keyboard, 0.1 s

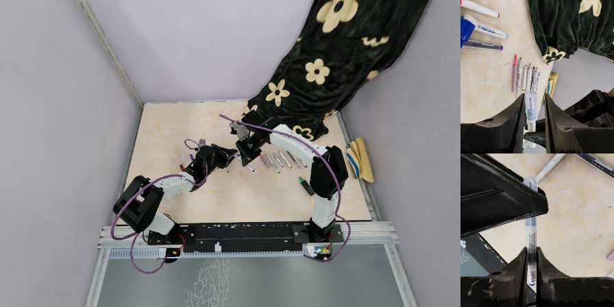R 34 838 439, -50 87 -1, 65 38 66, 11. L -14 837 487, 50 39 77, 27 -92 29, 23. Camera 963, -3 87 50, 100 3 0

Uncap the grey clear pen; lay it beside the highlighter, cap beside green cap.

R> x11 L> r1 x23
